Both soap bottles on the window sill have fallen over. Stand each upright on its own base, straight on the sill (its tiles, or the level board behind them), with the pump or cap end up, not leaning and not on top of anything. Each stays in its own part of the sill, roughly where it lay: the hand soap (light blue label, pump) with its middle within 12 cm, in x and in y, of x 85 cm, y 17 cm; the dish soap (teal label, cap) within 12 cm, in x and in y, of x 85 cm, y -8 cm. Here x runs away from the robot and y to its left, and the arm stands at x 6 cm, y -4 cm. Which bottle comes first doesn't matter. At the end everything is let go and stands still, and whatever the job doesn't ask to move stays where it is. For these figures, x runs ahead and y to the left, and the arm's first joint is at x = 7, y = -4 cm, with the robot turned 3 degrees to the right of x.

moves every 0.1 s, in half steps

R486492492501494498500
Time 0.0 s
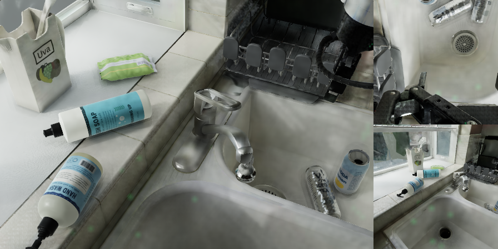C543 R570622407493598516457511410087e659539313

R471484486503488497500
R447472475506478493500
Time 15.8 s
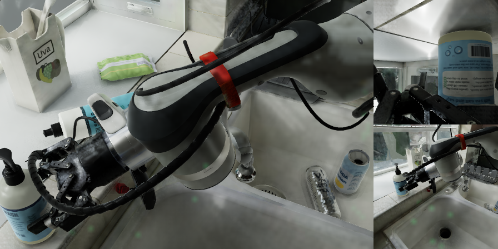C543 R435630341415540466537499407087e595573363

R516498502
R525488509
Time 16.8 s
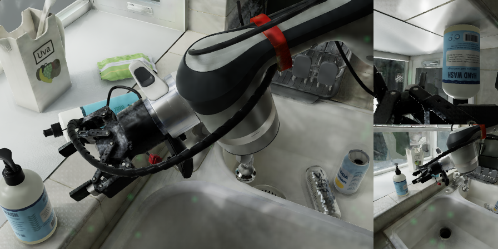C543 R451622351416543467538503408087e611562365

R554484552531512454500
R545474562538514452500
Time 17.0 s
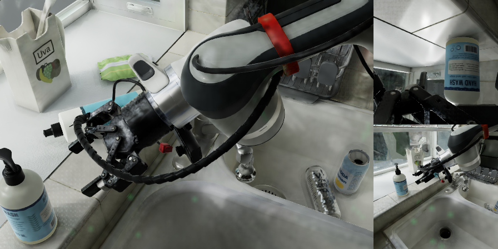C543 R454624354422555471538506408087e612556357

R536460568540518453500
R526448571538518458500
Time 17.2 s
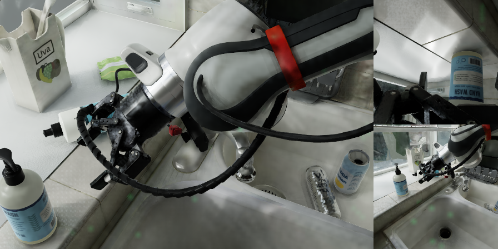C543 R457624357427564478538511408087e611552349

R519446577535518462500
R511452584533516463500
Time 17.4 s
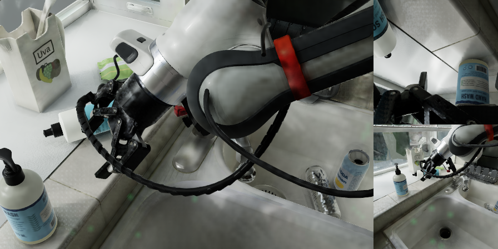C543 R459622363436576489536518409087e611549343

R505460588531516463500
R500460591531516463500
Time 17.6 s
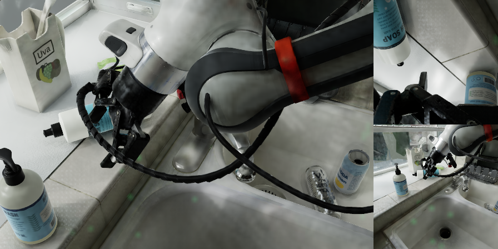C543 R460622367442581496537522410087e610549342

R492462591531516463500
R484464589532516465500
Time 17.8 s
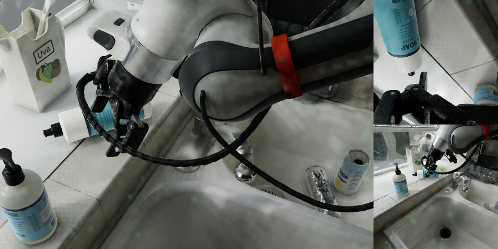C543 R462621373451587505538526411087e608550341

R479470587532518465500
R476474583529518468500
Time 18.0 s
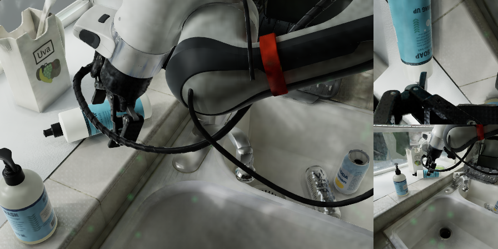C543 R462621379460591514539530413087e604553342

R476474566523516477500
R476474558520516480500
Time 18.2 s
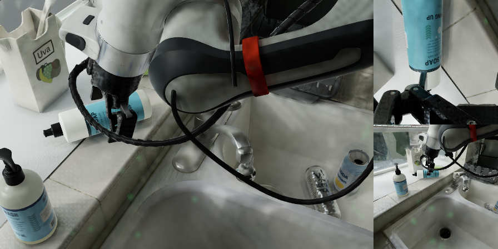C543 R461623384469593521541533415087e598557343

R482472553521516483500
R485468548521516485500
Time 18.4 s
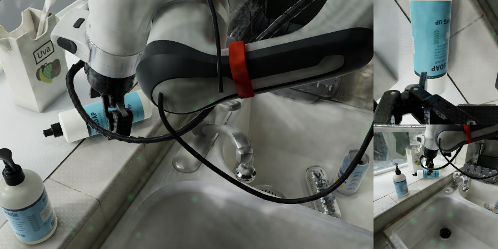C543 R461624386473593525542534416087e595560344

R485464541518514488500
R487462532514514493500
